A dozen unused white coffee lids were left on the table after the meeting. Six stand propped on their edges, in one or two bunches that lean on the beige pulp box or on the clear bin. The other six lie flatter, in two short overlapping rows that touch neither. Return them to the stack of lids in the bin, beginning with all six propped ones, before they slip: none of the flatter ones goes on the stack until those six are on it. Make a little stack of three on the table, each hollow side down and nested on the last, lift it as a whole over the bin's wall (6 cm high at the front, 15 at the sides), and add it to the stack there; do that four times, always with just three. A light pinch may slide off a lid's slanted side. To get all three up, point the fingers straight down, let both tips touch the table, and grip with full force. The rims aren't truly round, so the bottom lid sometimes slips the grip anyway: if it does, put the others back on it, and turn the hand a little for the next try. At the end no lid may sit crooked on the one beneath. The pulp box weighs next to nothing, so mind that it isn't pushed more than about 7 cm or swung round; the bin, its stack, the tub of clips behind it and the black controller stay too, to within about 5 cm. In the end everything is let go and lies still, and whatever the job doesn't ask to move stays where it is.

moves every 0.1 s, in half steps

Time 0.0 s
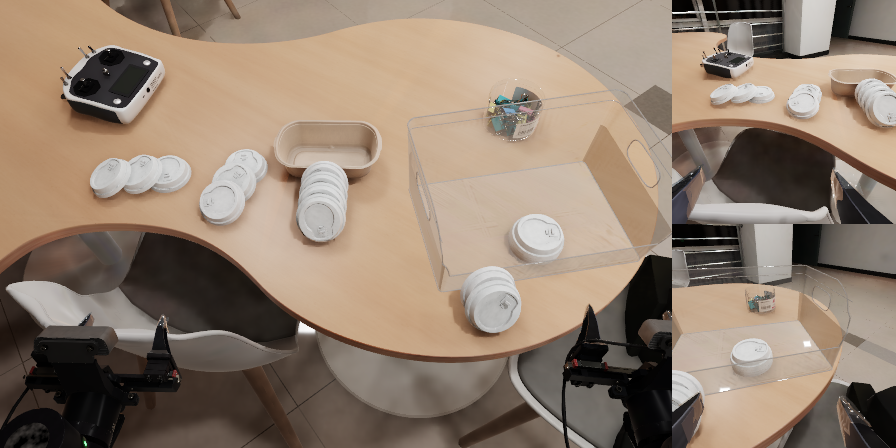C556 R578646313509514599599506490088 L424648315502518598600505497088

R482506503496498499500
R465514505493494499500
R451518506490492500500
R447518508487492500500
R444522508486490499500
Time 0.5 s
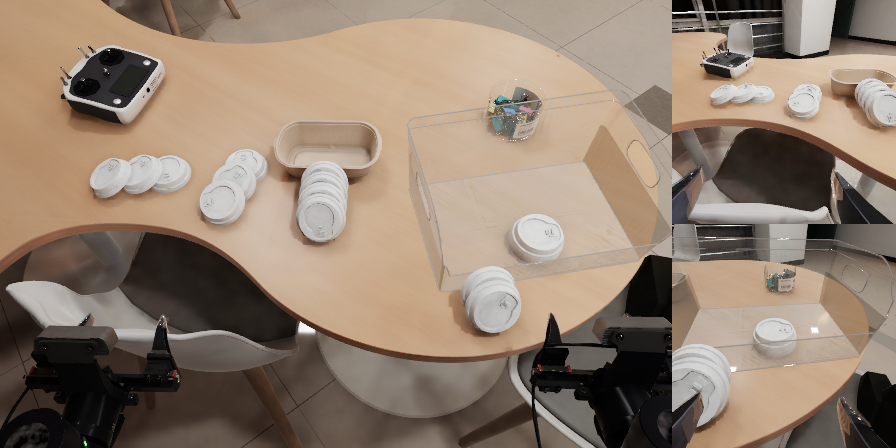C556 R568653314502525597600502498088 L424648315502518598600505497088

R444518511487490500500
R444520511487490503500
R447518511489490504500
R465508508495494503500
R470506509497496503500
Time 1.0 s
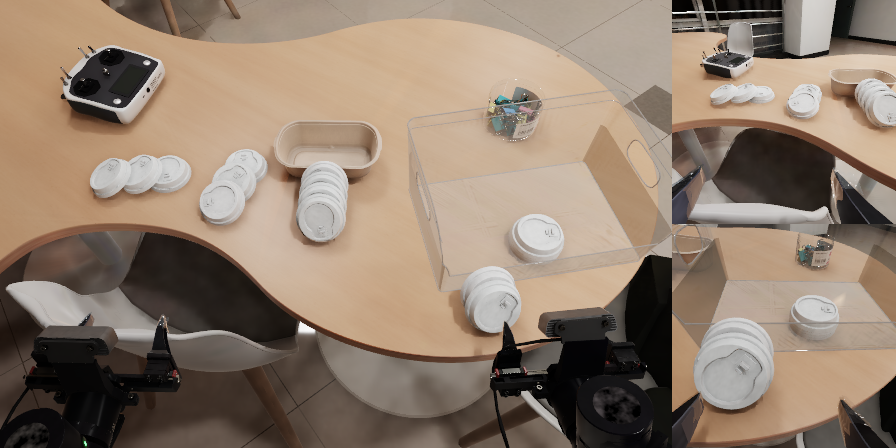C556 R556659315493537593600500507088 L424648315502518598600505497088

R470510509495496503500
R471510507495496503500
R475506505497496503500
R479506506497496503500
R482504506
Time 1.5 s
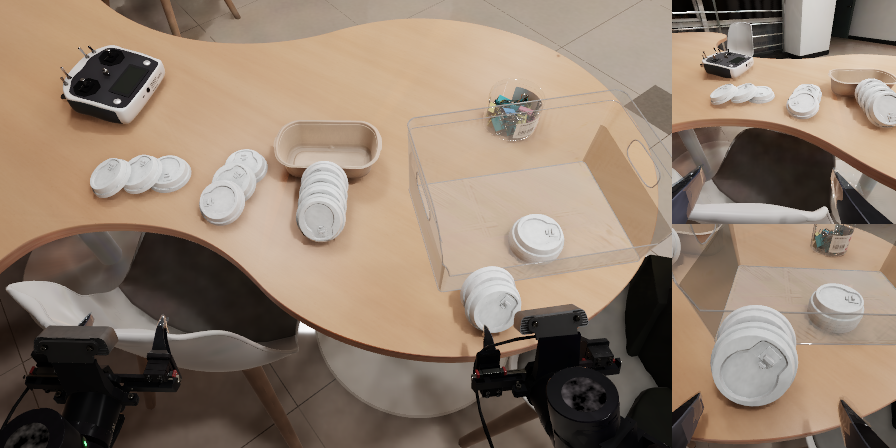C556 R551663316491542590599500511088 L424648315502518598600505497088

R483502505499498504500
R483502505500498503500
R486502504499498502500
R486502504
R489498504
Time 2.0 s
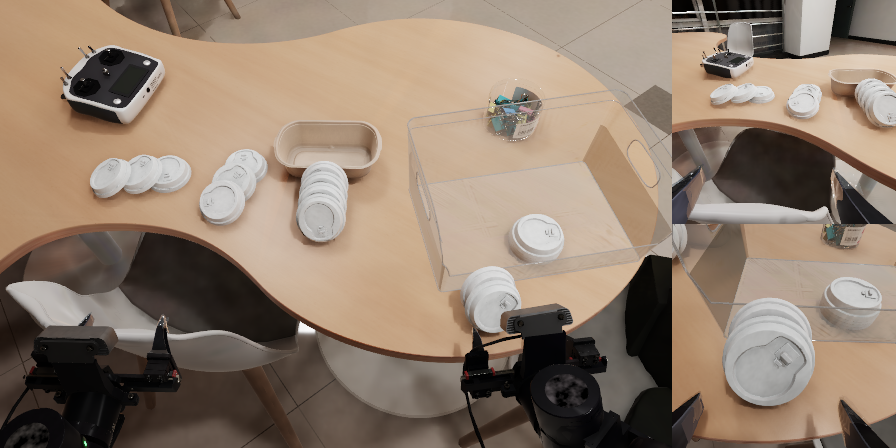C556 R548666317489544589599500513088 L424648315502518598600505497088

R495496503
R497494503
R499494502
R499496502
R499496502
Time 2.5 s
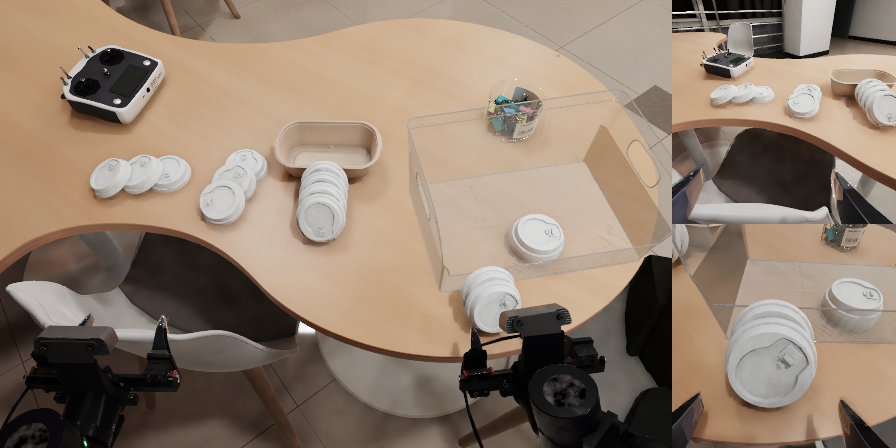C556 R548665317489544589599500512088 L424648315502518598600505497088

hold
hold
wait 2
R496506517500498503500
R493512533503498505500
R489512542505496507500
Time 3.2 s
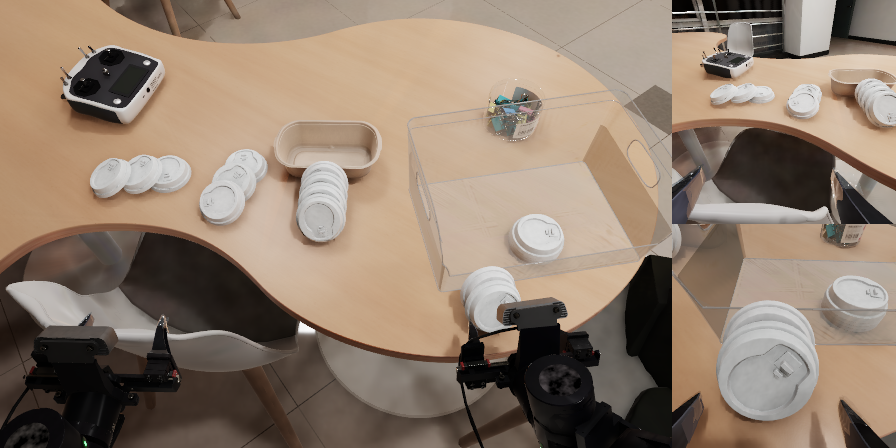C556 R548668321489544589599502511088 L424648315502518598600505497088

R485508544508496506500
R487508538506496505500
R490506531506496502500
R493502518
R496500507
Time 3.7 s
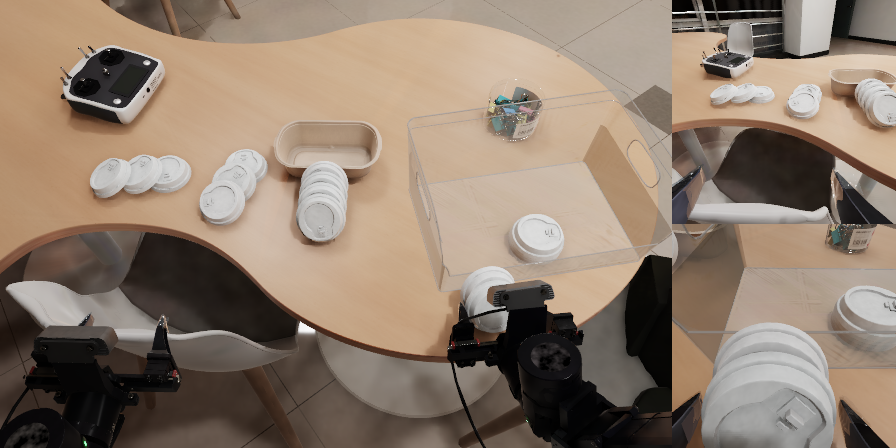C556 R546669328487540591599504512088 L424648315502518598600505497088

R499500502500498500478
R498502499498498499478
R498504499498498499487
R500504497498498499487
R501486486498498499488
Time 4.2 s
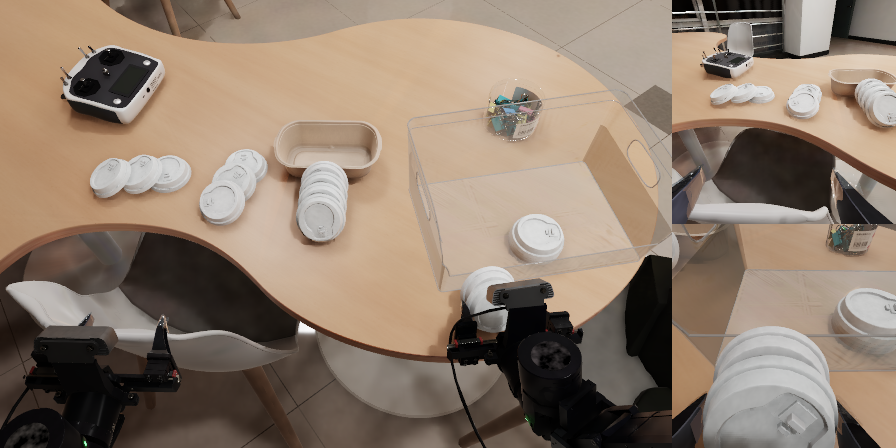C556 R546669328487540591599504513080 L424648315502518598600505497088

R503468474
R501460477
R500462482495502496490
R500478490494502498490
R504498495
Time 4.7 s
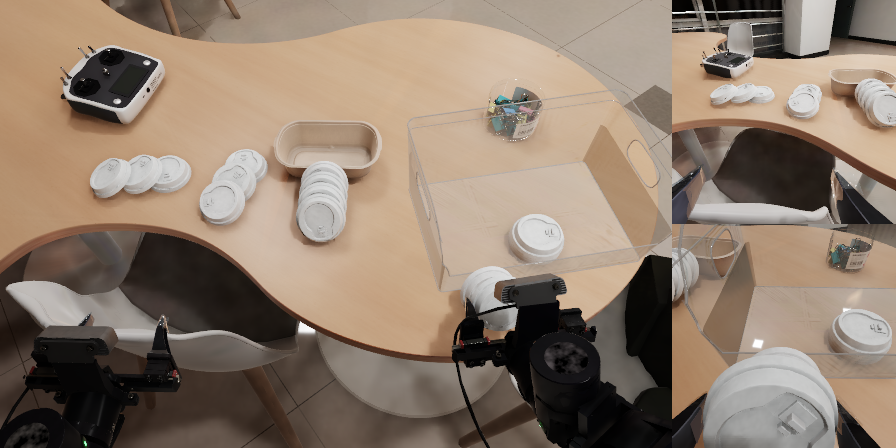C556 R545660324485540591599504514080 L424648315502518598600505497088

R504508498
hold
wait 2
R485488503496500499490
R469478506490500500490
R454472506481500498490
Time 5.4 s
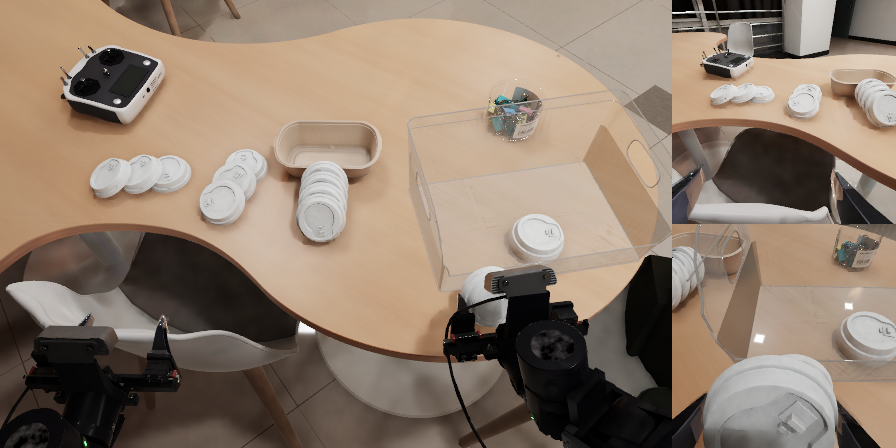C556 R541656326485544588599505514080 L424648315502518598600505497088

R449476505474502497490
R448480504470502496490
R448484501468500495490
R446488500468500495490
R442492499465500495490
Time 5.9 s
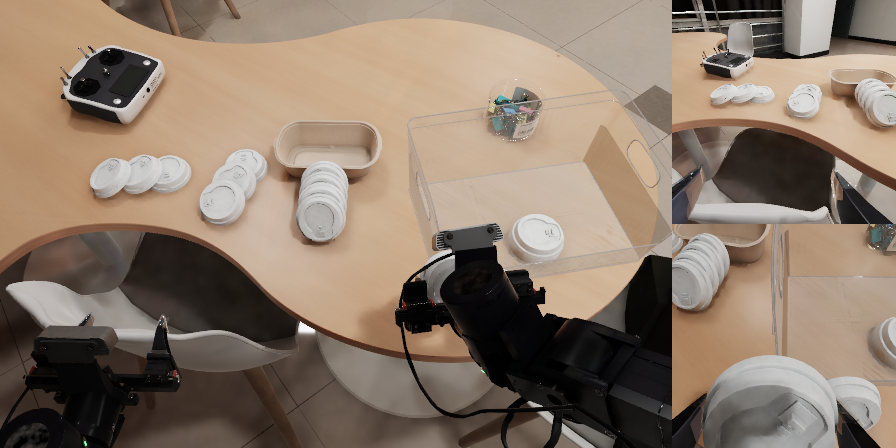C556 R526649328486563576599505514080 L424648315502518598600505497088

R439500499463498495490
R437504498463498495490
R439512499462498492490
R439516499462498492490
R445524501462498492490
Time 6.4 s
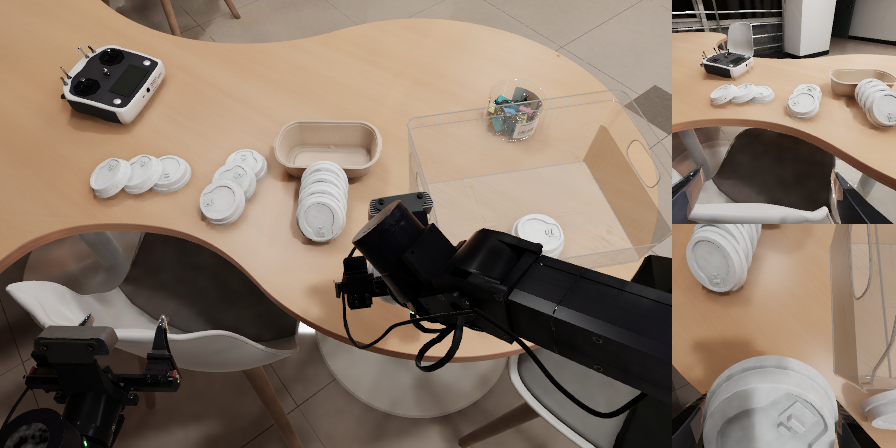C556 R509650331488582555599506513080 L424648315502518598600505497088

R446530503462498492490
R454540509462498492490
R464544512465500492490
R482530506477500494490
R494526508481500495490
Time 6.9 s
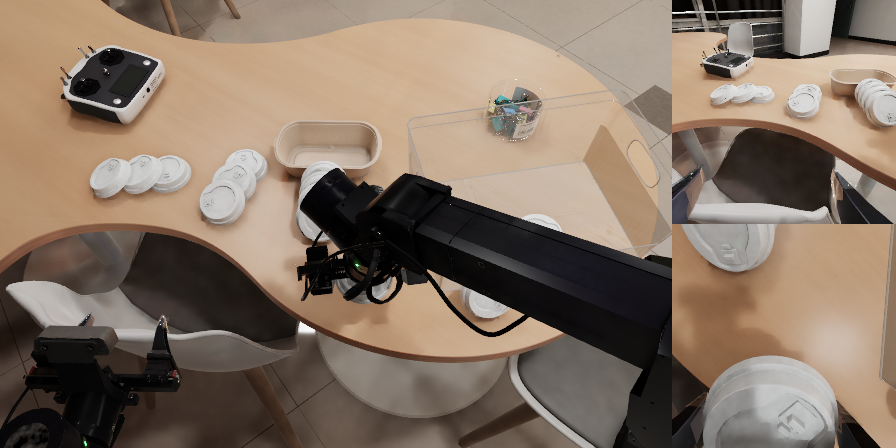C556 R499658335492594534599504512080 L424648315502518598600505497088

R493524512481498495490
R493530512481498495490
R499526507485498493490
R500518503488498495490
R502512504490498497490
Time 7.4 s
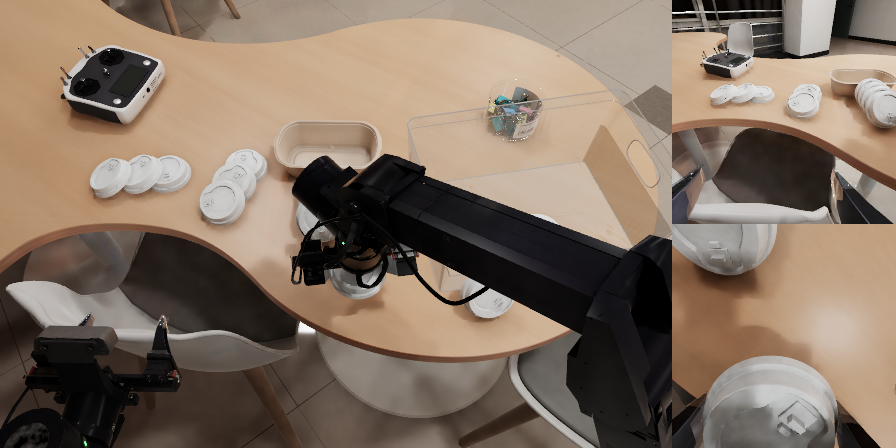C556 R498663339494597524599503511080 L424648315502518598600505497088

R505512504490498497490
R505512504491498495490
R504512501491498495490
R504512501490496497490
R504508498494498498490
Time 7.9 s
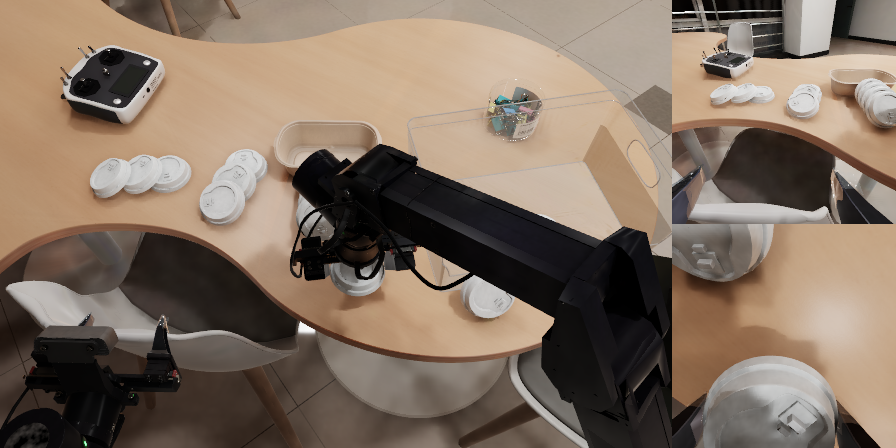C556 R498666341496598519599502512080 L424648315502518598600505497088

R505504497
R502500494
R502500494
R502500494
R502500494
R504500495
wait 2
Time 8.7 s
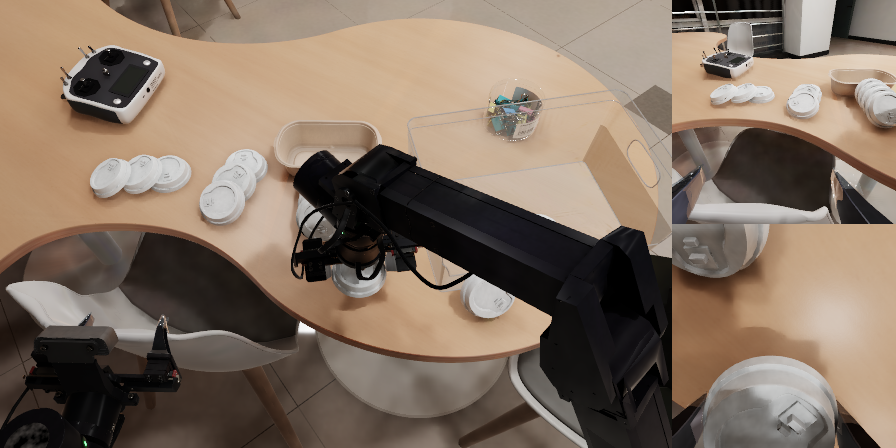C556 R498667340497598518599501512080 L424648315502518598600505497088

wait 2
R497516500
R494534501503498500490
R492544504
R489546504
R492540506
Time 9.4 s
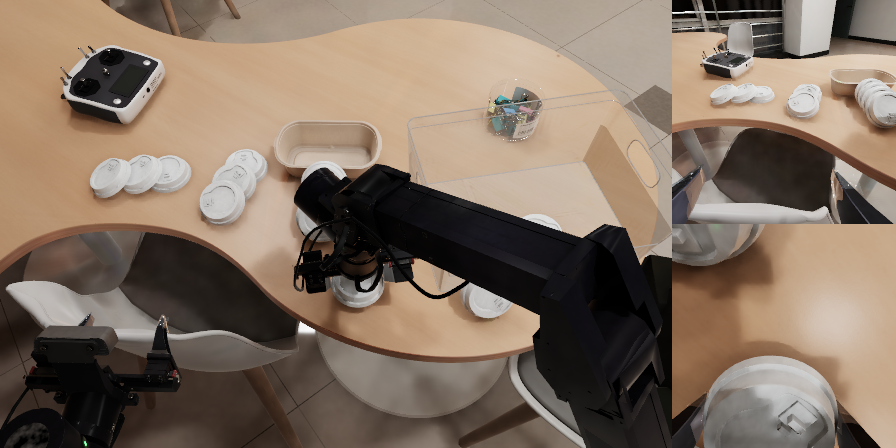C556 R497674340496598518599501513080 L424648315502518598600505497088

R496536505
R498520506
R499510504
R499506504500498500514
R499506504500498500509
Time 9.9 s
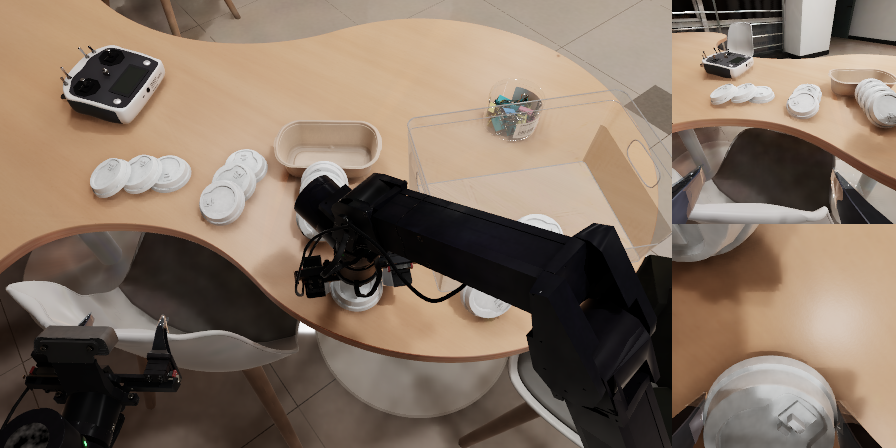C556 R497677340496598518599501514084 L424648315502518598600505497088

R500506503500500500507
R500506503
R500484503
R500462503
R505446484508500499500
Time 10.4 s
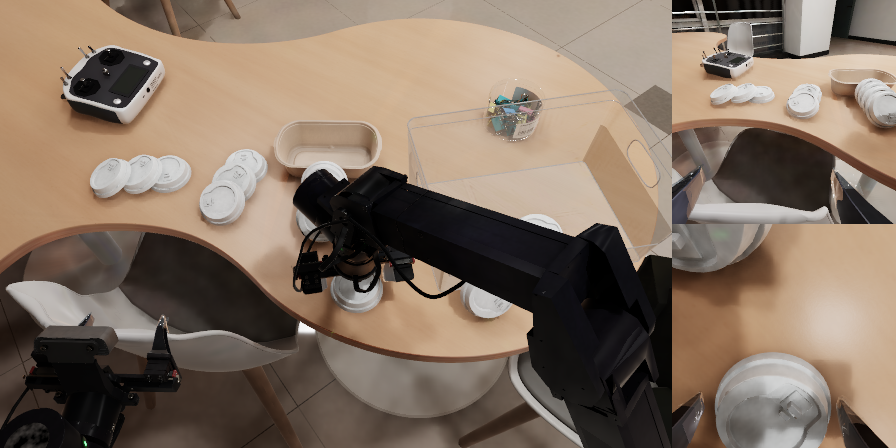C556 R497674340496598519599501514087 L424648315502518598600505497088

R512440466517500498500
R520446454526500500500
R528458453529500503500
R542470462530502504500
R547474468532502505500
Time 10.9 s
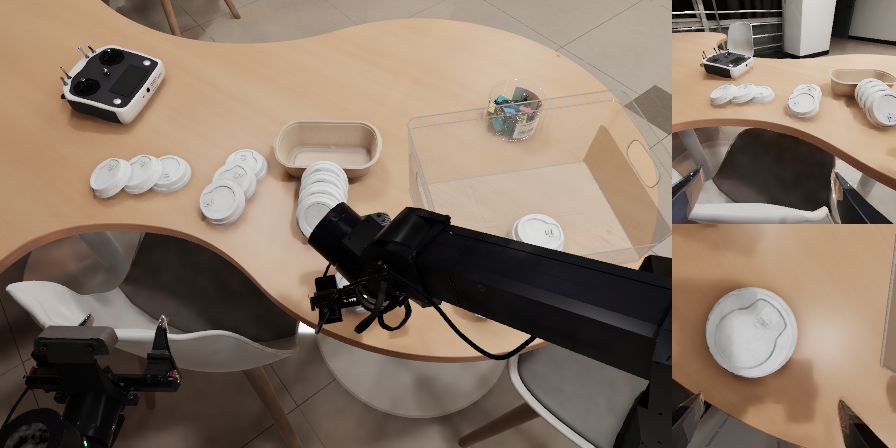C556 R506665328497593536599498515087 L424648315502518598600505497088

R552478478536502506500
R555482483536500506500
R560484490535500508500
R560486493535500508500
R562488499536500509500
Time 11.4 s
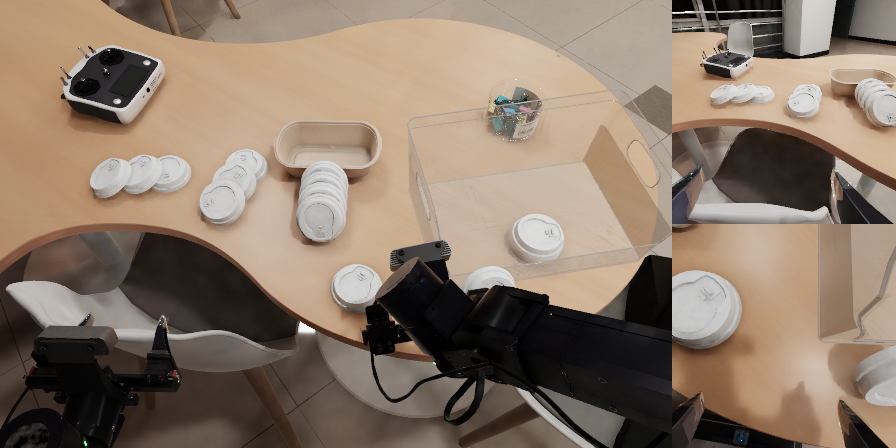C556 R520664322493583556599498515087 L424648315502518598600505497088

R563488502536500509500
R562488507535498508500
R561488508533498507500
R536488509523498506500
R528490510521500506500
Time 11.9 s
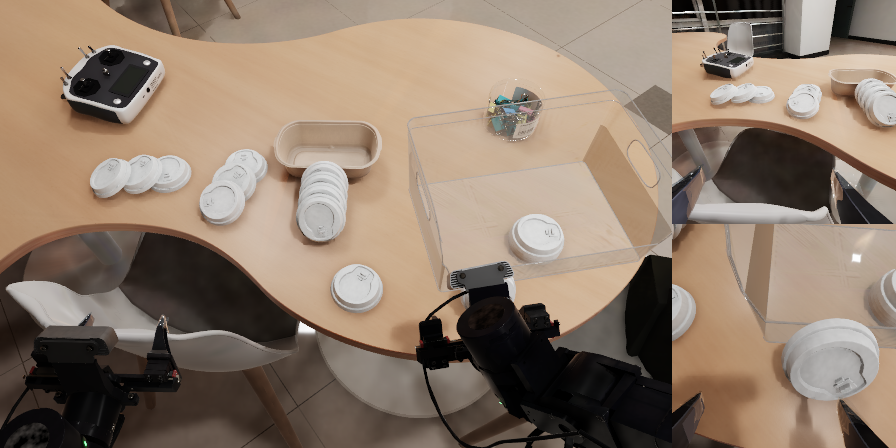C556 R535664322489566574599500515087 L424648315502518598600505497088

R531492507519500505500
R532494505517500504500
R523492506515498504500
R516494505512498505500
R512494505512498505500
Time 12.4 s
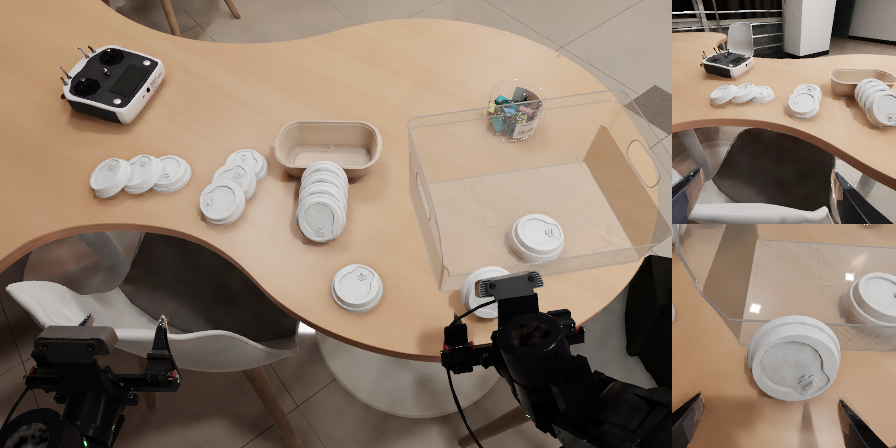C556 R543664322488558581599500514087 L424648315502518598600505497088

R510494503510498503500
R510494503509498505500
R509494505507498504500
R509494505507498504500
R505494504507498504500
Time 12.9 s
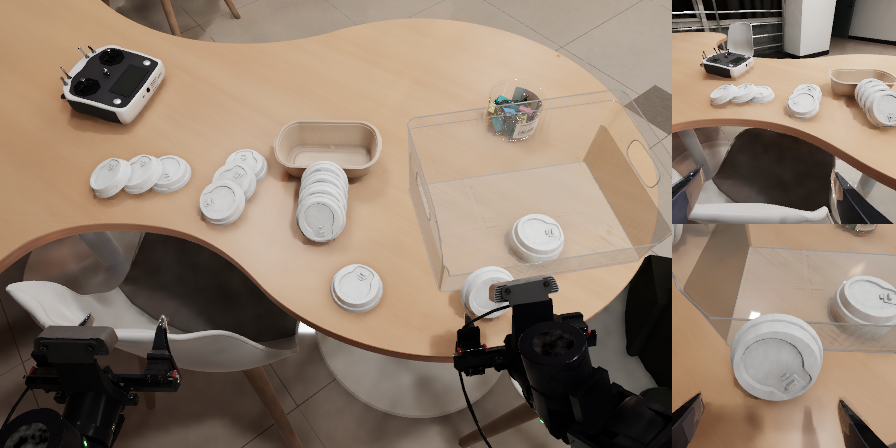C556 R546665322488554583599501514087 L424648315502518598600505497088

R500494503506498502500
R496492502
R496492502
R497494503
R497496503
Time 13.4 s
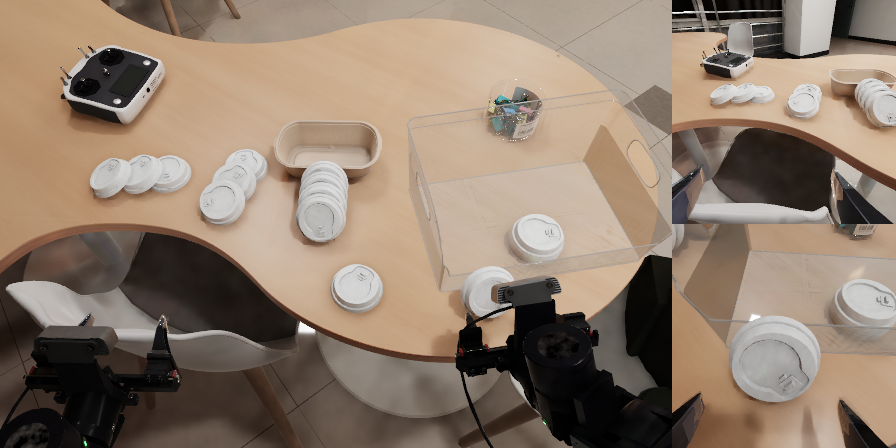C556 R546664322487553584599501515087 L424648315502518598600505497088

R496496502
hold
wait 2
R497508516
R495518532499500502500
R493518543
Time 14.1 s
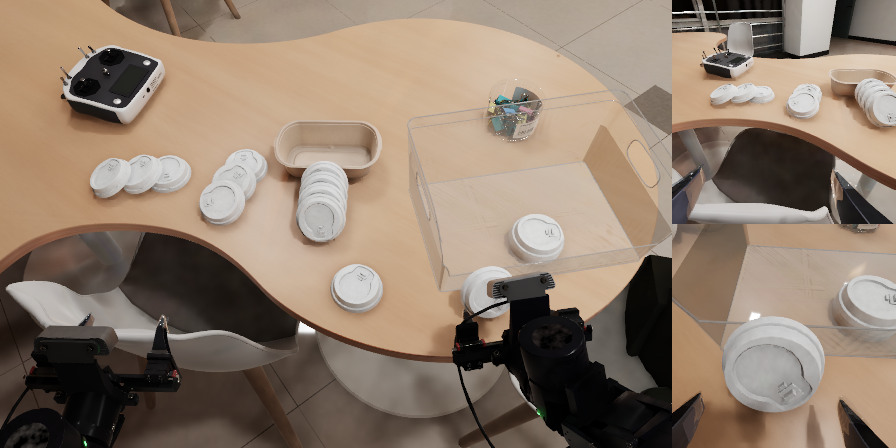C556 R546667326487554583599501515087 L424648315502518598600505497088

R489514548
R490512541
R491510534
R494502521
R497496510
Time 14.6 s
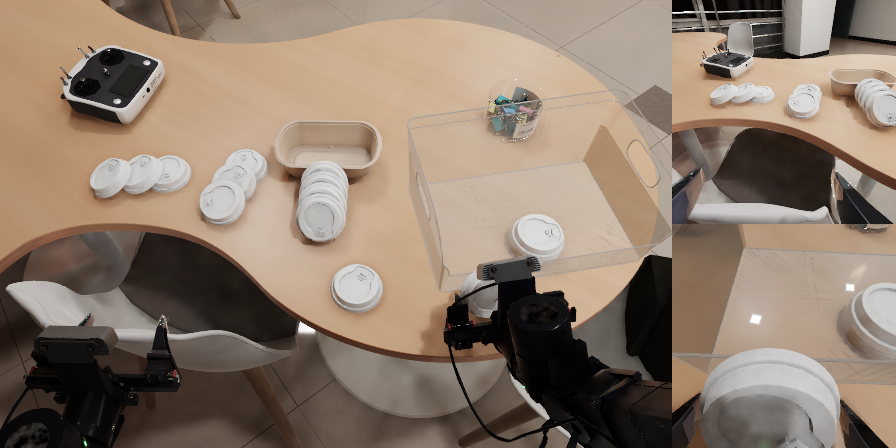C556 R545671333486553584599502515087 L424648315502518598600505497088

R499496504500500500479
R499498502500500500479
R500500500500500500487
R500500500500500500488
R502484488500500500488
R503466477
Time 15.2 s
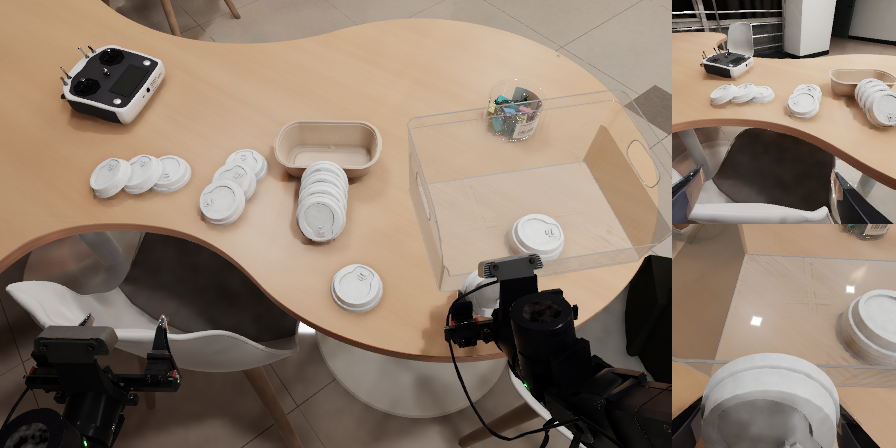C556 R545668332486552584599502516079 L424648315502518598600505497088

R502456476
R498456480
R499474492
R503494497
R504504495
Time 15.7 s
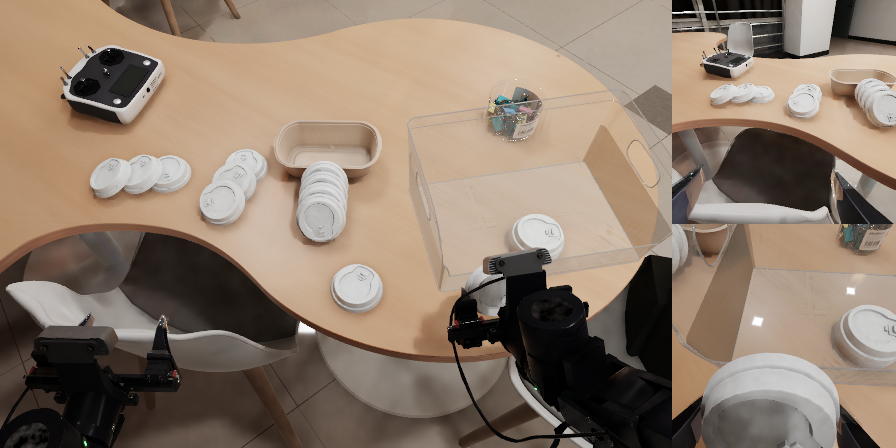C556 R544661330485553584599502516079 L424648315502518598600505497088

hold
hold
hold
hold
hold
R481498492491498498490
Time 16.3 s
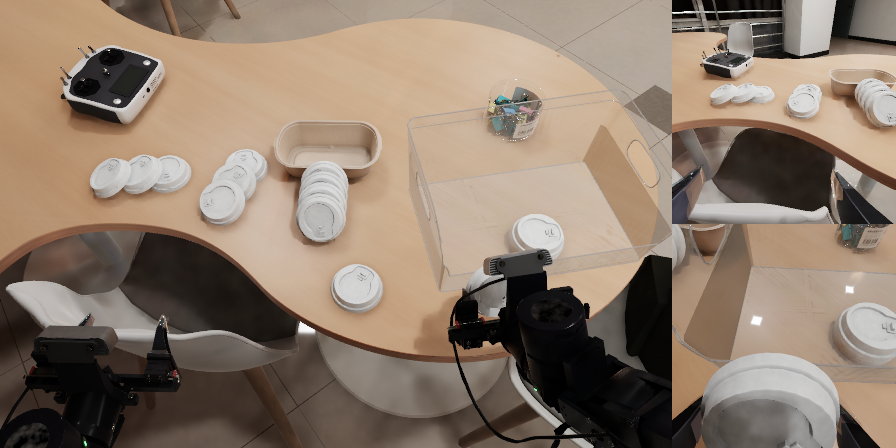C556 R544660329486554583599501516079 L424648315502518598600505497088

R464496484485496496490
R451498475477494494490
R444504470471494492490
R439508473466494491490
R441510475465494489490
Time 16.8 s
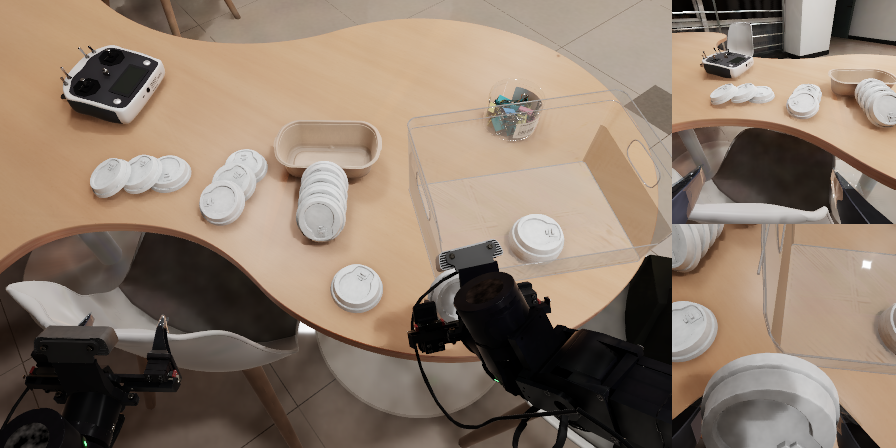C556 R529658325484569571598500522079 L424648315502518598600505497088

R440512479462494490490
R437514482460492488490
R438516488459490487490
R437516492459490487490
R440518500456490487490
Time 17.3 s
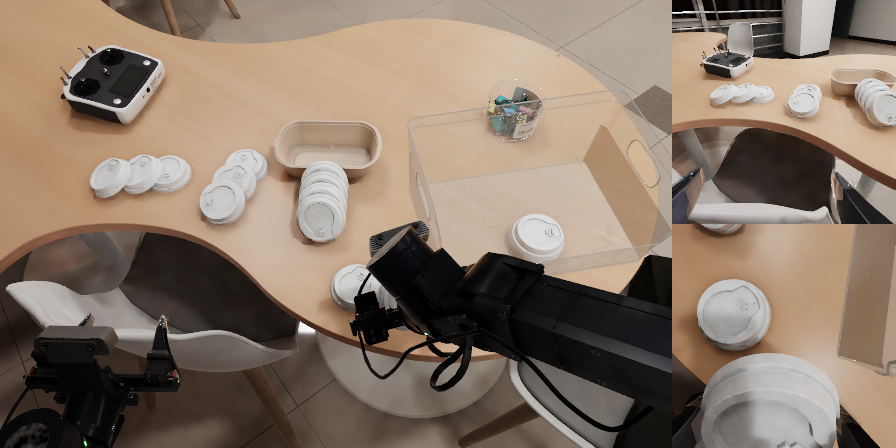C556 R514659325486586549596499528079 L424648315502518598600505497088

R444520506456490487490
R450520516457490486490
R459520521460490486490
R480516509472492490490
R491514508476492491490
